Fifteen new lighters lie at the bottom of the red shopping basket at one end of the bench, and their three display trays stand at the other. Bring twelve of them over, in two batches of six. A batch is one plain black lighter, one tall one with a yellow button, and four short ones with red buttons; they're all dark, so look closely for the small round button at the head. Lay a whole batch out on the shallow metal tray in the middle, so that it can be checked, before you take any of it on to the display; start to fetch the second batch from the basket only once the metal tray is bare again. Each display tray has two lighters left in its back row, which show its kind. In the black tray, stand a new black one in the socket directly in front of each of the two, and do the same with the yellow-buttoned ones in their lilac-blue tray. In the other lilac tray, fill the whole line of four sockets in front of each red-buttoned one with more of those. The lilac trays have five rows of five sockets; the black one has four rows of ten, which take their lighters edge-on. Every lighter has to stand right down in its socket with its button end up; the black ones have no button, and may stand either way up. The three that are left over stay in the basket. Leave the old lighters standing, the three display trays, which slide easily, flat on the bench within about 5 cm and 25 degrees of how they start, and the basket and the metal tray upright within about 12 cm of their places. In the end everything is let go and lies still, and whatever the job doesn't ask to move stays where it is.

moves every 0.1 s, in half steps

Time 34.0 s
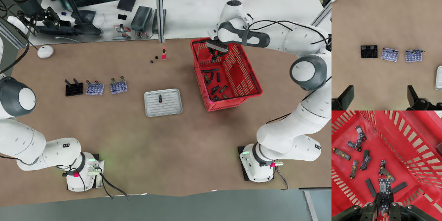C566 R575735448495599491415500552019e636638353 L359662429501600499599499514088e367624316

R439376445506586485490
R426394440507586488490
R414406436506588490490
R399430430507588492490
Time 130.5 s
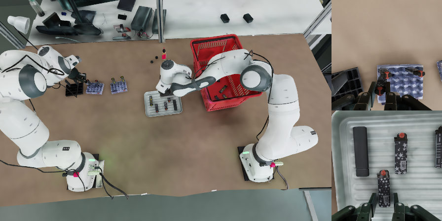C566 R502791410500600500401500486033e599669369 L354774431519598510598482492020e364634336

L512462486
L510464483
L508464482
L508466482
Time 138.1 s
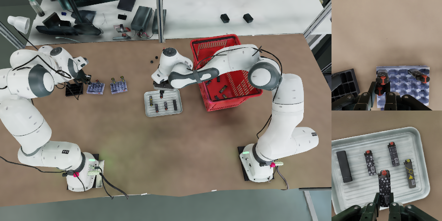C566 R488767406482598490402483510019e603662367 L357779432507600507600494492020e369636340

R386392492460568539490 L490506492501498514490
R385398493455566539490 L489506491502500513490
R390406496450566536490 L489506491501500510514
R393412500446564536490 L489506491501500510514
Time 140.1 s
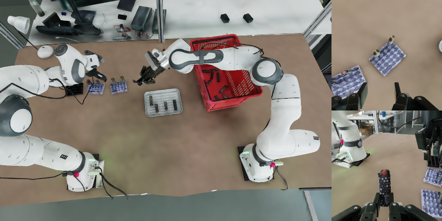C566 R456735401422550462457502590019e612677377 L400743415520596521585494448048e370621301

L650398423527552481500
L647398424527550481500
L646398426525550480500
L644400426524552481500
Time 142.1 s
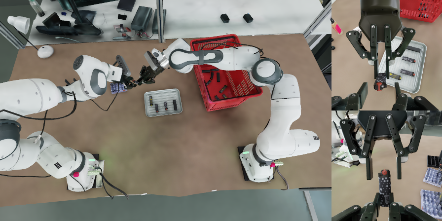C566 R456734401423551462456500590019e611678377 L452727398550583524544500410048e369620292

L505498503
hold
hold
hold
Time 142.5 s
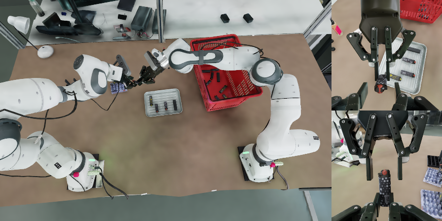C566 R456735401423551462456500590019e611678377 L452727399550583524543500410048e370620292

hold
hold
hold
L501500498500500500460
R501498498 L501498498500500500460
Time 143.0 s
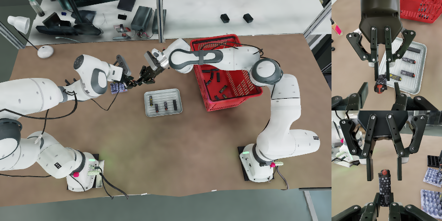C566 R456735401423551462456500590019e611678377 L452728399550583524543500410039e370620293

L499498497500500500460
L498498499500500500469
L498498499500500500481
L498498499500500500481
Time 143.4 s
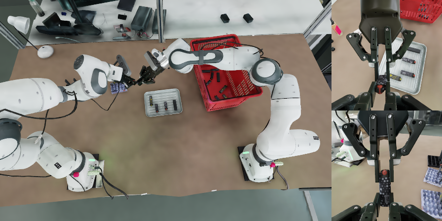C566 R456735401423551462456501590019e611678377 L452727399550583524543501410020e370620293

R500498500500500500517 L498498499500500500481
R500498500500500500517
R517488507500500500517 L450516511490484501490
R531478515500500500508 L401532525482468504490
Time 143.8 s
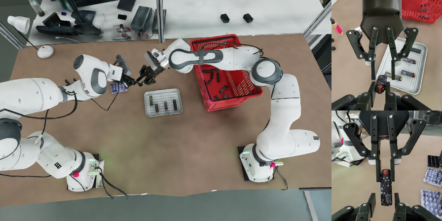C566 R456734402423551462456500590036e612677377 L450728400549583525546499411020e370620293

R555512508522490494500 L357546535474454506490
R574548495543478485500 L333556538469448510490
R587584479560466478500 L327558537468446512490
R591606472570458473500 L329558536468444512490
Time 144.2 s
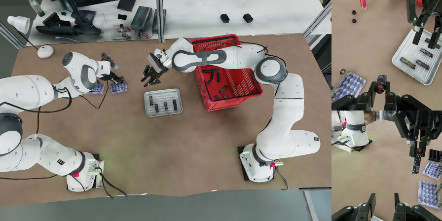C566 R464740402429561465448488585036e615673376 L428734407541588525567489427020e369620293

R591610472571452471500 L332560535466444511490
R590610477572450469500 L334562536466446511490
R589606480569446467500 L335562539465446513490
R583602482567442466500 L334560543465446513490
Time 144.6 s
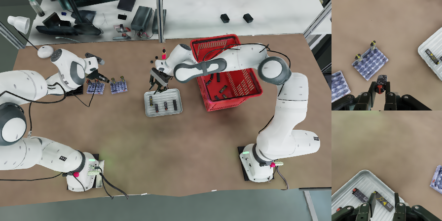C566 R477757398448581474428474564036e614665372 L403742412531593521585482451020e369620298

R578594484562438466500 L338560545465446513490
R573588483557434463500 L340560546465446513490
R570578486552432460500 L357568547467446514490
R564572487548430458500 L374574549467448514490
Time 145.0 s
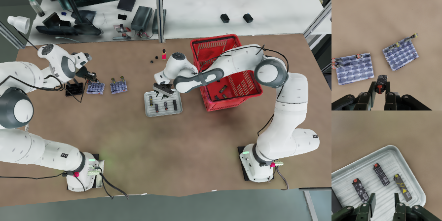C566 R486770396467593483410475537036e609661368 L383749417524596515595480476020e369622307

R555562492543428455500 L410584551475464511490
R547556494540428453500 L436590549484480509490
R534552501530440462500 L460586544489492508490
R521548507523452471500 L475578541493494505490
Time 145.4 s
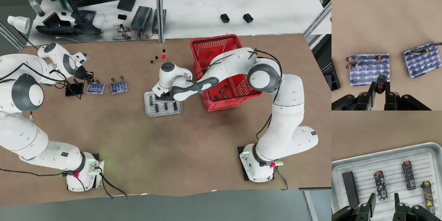C566 R495781393494600495400494502036e601660364 L372762424519598508598481491020e370627323

R510544510514468483500 L485560535498496503490
R507540513508478490500 L491544529
R500530512505484496500 L492526518
R495524509504486497500 L491512511
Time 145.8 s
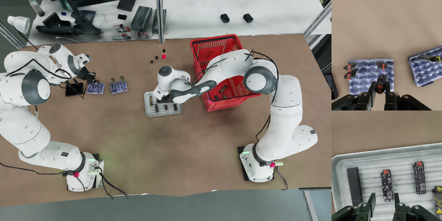C566 R498784394500600499400499495036e598660363 L372768427518598507598482492020e372630330

R490520506503486499500 L491504509
R487518502501486498500 L490502506
R487518499501488498500 L494502503
R487518499501488498500 L495504502
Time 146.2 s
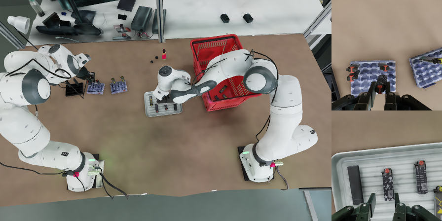C566 R498785394500600500400500493036e598661363 L371768428518598508598482493020e371630330

R487516499501490498500 L500504500
R488512500500494500500 L500504500
R492508502
R496502503
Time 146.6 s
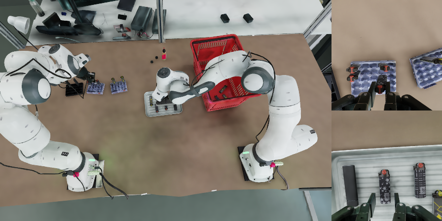C566 R496787394500600500401500490036e596663364 L371769428518598508598483492020e371631331

hold
R502496501
R501494498
R502496497
R502496497
R502496497
R502496497
R504496497
R504496497
R505498498
R505498498
R505502498 L510498499
R505508498 L518498496
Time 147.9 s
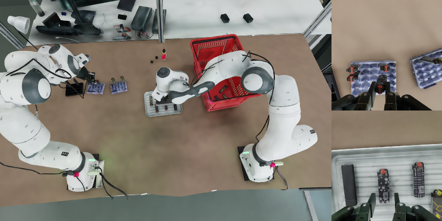C566 R496787394500600500401500490036e596663364 L371769428518598508598483492020e371631331

R505512498 L518504501
R505518498 L516510504
R504520500 L510516506
R504522500 L507522508
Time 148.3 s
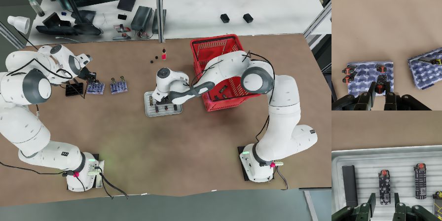C566 R497788394501600500401501489036e596663364 L373769428518598508598482492020e372631331

R502522501 L505524507
R499522502 L505524507
R497520501 L503522506
R495518502 L504518505
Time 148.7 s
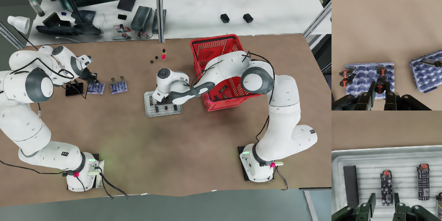C566 R497789394501600500401501489036e596664364 L373773429518598508598483493020e372632333

R493516501 L503516504
R493516501 L503512502
R493516501 L502510501
R493514501 L502510501
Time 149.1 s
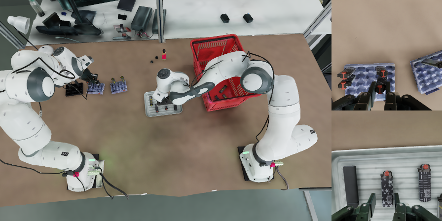C566 R498790394501600500401501489036e596664364 L373774429518598508598483493020e372633335

R492510502 L502510501
R493506501 L502508501
R495500502 L500508500
R496498503 L500506500
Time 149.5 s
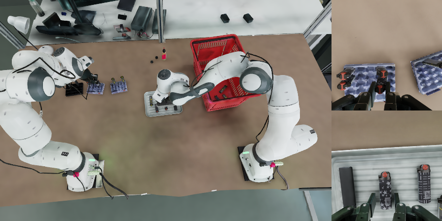C566 R497791393500600500401500490036e596665364 L373775429518598508598483493020e372633335

R496498503 L497506501
R498498503 L497504501
R498498503 L495504502
L495504502
